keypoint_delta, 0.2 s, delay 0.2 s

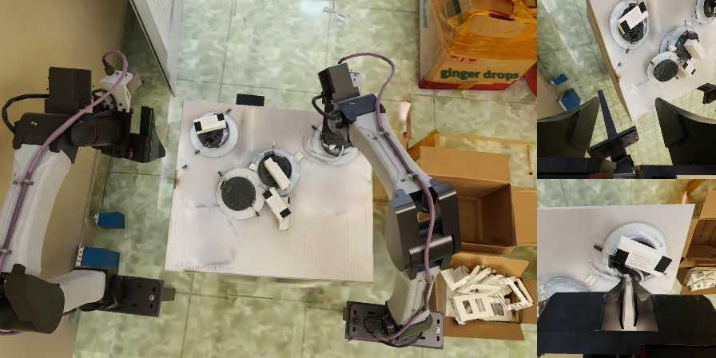R 155 979 351, 4 95 31, 99 0 -10, 8. L -249 852 291, 46 82 34, 88 -35 -33, 86. Camera 1037, 0 97 25, 100 0 0

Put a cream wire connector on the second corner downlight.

R503495507484497508514497505 L500500500504499499496502502
